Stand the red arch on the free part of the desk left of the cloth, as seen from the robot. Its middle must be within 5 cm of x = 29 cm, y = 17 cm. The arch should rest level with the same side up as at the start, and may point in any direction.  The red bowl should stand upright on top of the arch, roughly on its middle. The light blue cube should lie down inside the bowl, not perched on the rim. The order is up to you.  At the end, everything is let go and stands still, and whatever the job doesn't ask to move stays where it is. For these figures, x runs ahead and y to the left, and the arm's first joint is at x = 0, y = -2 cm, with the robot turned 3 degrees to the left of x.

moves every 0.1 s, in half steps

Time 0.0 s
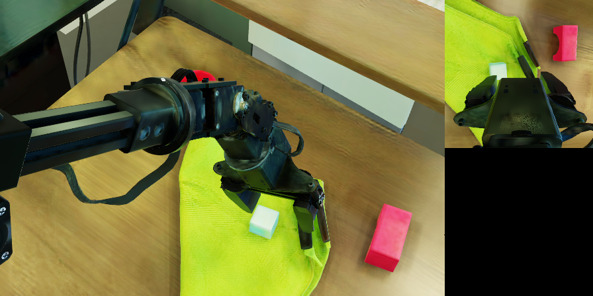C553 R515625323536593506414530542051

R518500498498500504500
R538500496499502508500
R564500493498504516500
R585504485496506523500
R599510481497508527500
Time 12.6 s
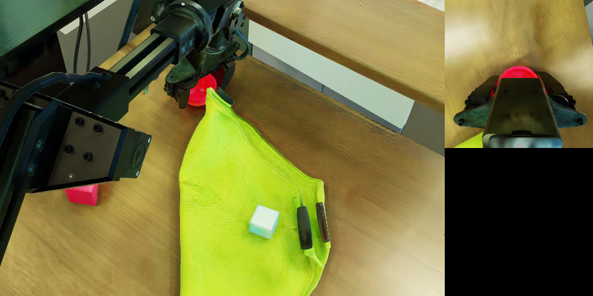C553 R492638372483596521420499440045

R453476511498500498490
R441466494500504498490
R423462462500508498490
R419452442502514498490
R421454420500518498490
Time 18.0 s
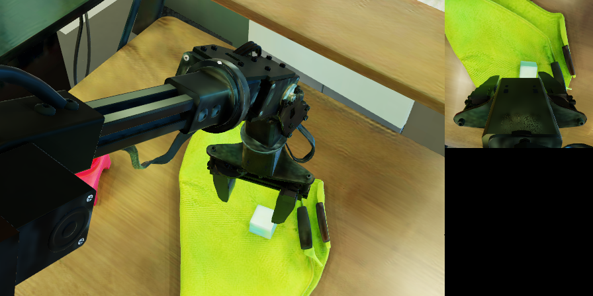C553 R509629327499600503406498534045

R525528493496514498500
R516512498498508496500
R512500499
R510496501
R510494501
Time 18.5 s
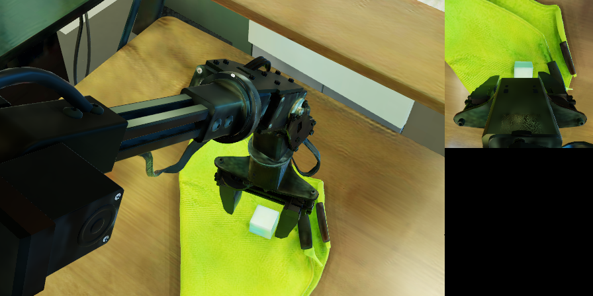C553 R509632326498600500407498538045

R510494501
R510494501
R508496501
R506498499
R504498500
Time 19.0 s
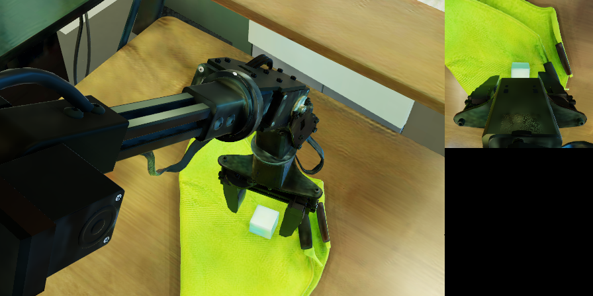C553 R510632326499600500408499538045

hold
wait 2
R502508502
R504516502
R498526496
R493532491496498502500
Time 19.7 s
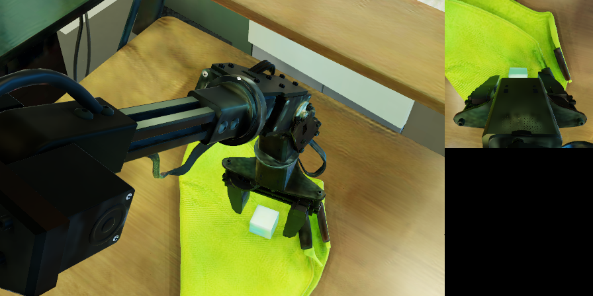C553 R512634327501600501408500538045

R491526491496500504491
R493520493496500504491
R495512494498500502471
R496508496498500502475
R493506495498498502486
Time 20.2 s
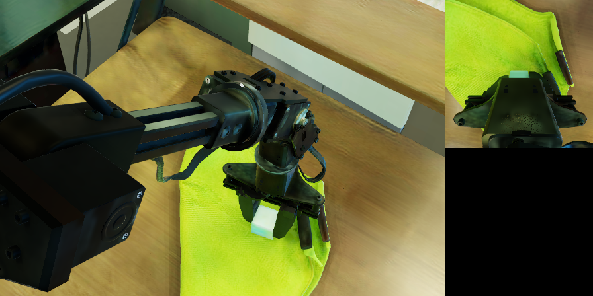C553 R512636327501600501408500538023

R493506495498498502490
R495506494498500502490
R493506495498500502490
R495504494
R495504494
R496504496
R498502498
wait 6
R502476504
R507452507502500498490
R494434515
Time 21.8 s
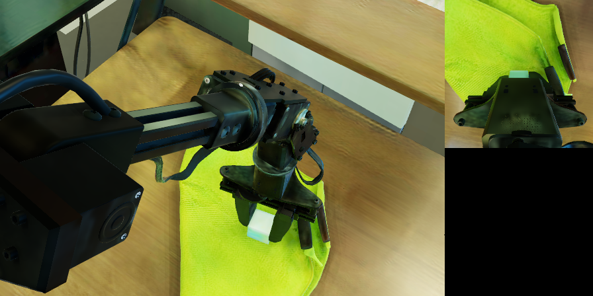C553 R511635325498600498408499539023

R481426524508498497490
R447424532506494497490
R420430537504490498490
R395440550506484497490
R381454549504482500490
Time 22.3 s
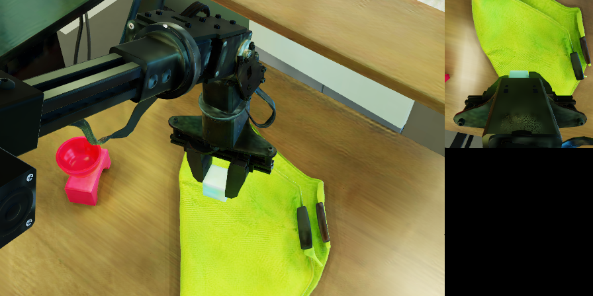C553 R497621330500600499406500535023

R375468550504480500490
R375476550504480500490
R385488549506480499490
R397496550506482499490
R414502542506484499490
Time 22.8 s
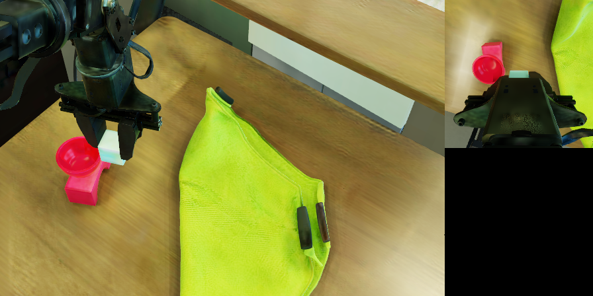C553 R472619338500600498403500523023

R427506532504486500490
R448514520502490502490
R463520512502492502490
R481512508
R489500509
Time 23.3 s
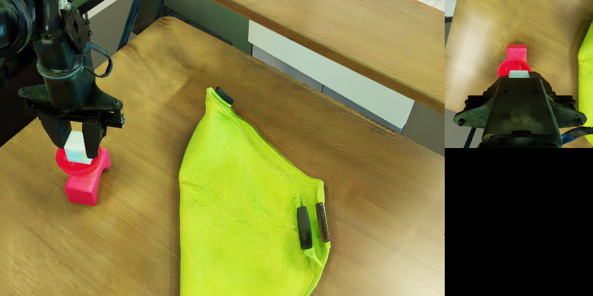C553 R465623341500600498402500518023

R491494509
R491494509
R491494509
R493496507
R497496506
R498496504
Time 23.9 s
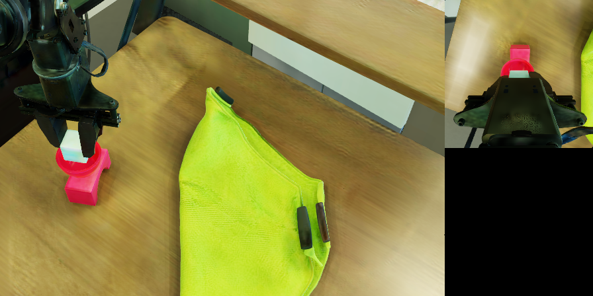C553 R464623341500600499401500517023

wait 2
R498508500
R496520500
R498522498
R500520496
R500516496
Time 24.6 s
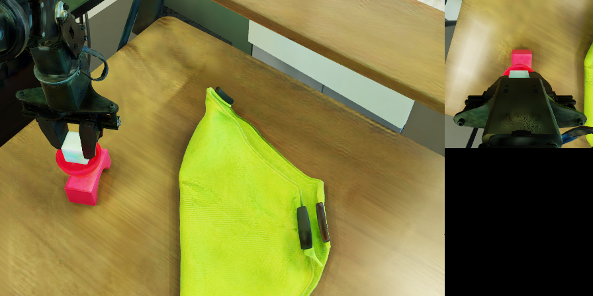C553 R463625342500600501401500517023

R500512496
R500508496498500500514
R502504496498500500509
R500504496498500500506
R500504496
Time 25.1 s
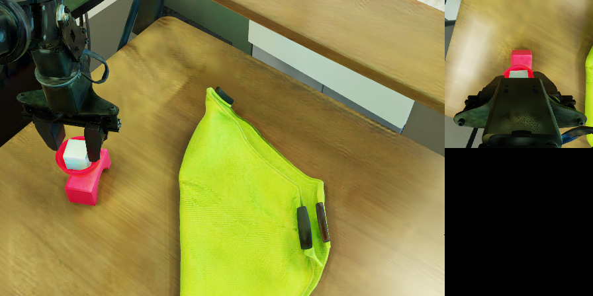C553 R463626342500600500401500517032

R500504496
hold
hold
hold
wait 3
R500478502500498500510
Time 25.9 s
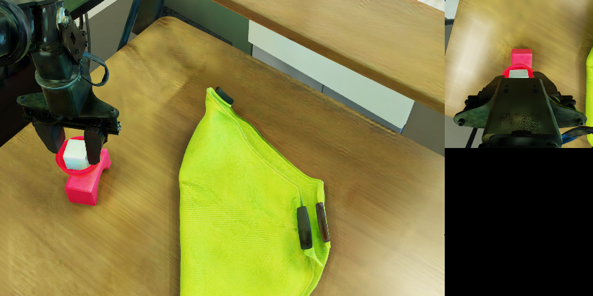C553 R463626342500600500401500517034

R501454506502498500510
R501430508504498500515
R501416506506498499510
R507424507508500499505
R511442505
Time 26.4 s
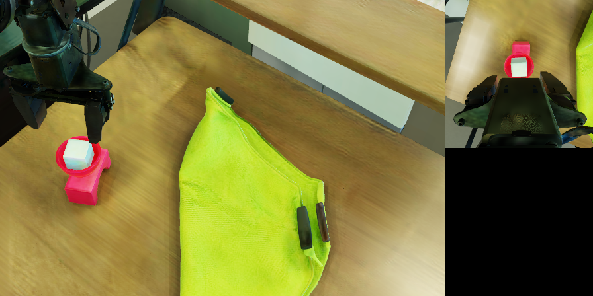C553 R463615341499600498402500517050

R509466505
R506480503
R506486503
R504488504
R506488501
R504488502
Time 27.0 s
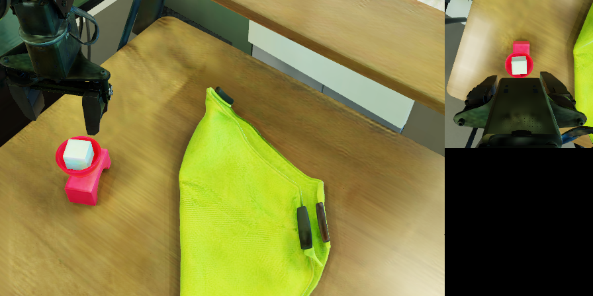C553 R463613341499600499402500517050

R504490502
R504494502
R502498500
R502500500
hold
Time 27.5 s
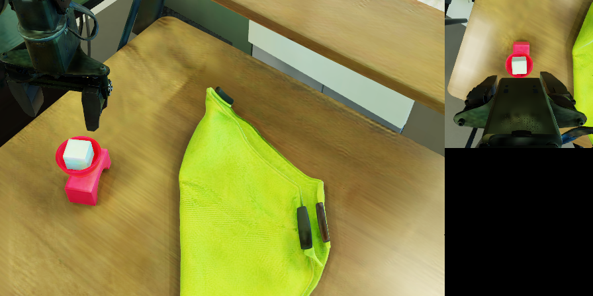C553 R463612342500600500401500517050

hold
hold
hold
hold
hold
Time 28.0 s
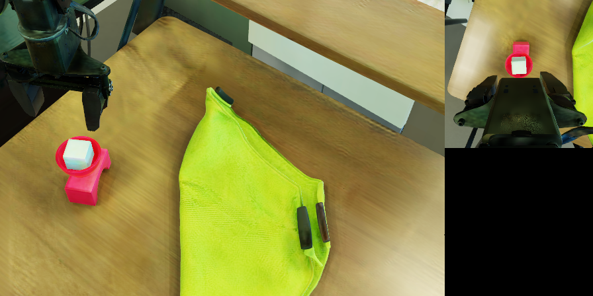C553 R463612342500600500401500517050

hold
hold
hold
hold
hold
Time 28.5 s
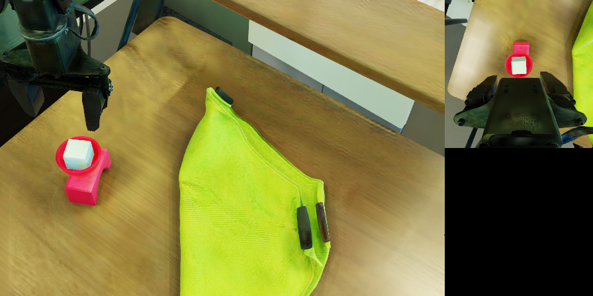C553 R463612342500600500401500517050

done
